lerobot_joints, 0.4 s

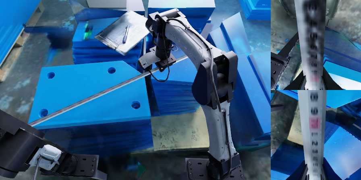R joints 27 131 127 -86 1 -92, 391 -76 284, -1 -2 -100, 87 49 -2, 18. L joints 68 79 59 -71 0 -52, 82 473 274, -1 -3 -100, 87 49 -2, 18. Camera -72 8 888, 50 3 -87, 4 -100 -2
{"right_j1.pos": 27.4, "right_j2.pos": 131.3, "right_j3.pos": 126.7, "right_j4.pos": -86.4, "right_j5.pos": 0.6, "right_j6.pos": -92.1, "right_grip.pos": 19, "left_j1.pos": 68.0, "left_j2.pos": 79.4, "left_j3.pos": 58.9, "left_j4.pos": -71.5, "left_j5.pos": 0.4, "left_j6.pos": -51.5, "left_grip.pos": 18}

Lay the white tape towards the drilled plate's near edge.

{"right_j1.pos": 27.2, "right_j2.pos": 130.7, "right_j3.pos": 126.1, "right_j4.pos": -86.0, "right_j5.pos": 0.0, "right_j6.pos": -92.2, "right_grip.pos": 6, "left_j1.pos": 67.7, "left_j2.pos": 78.4, "left_j3.pos": 59.6, "left_j4.pos": -71.7, "left_j5.pos": 0.2, "left_j6.pos": -51.9, "left_grip.pos": 11}
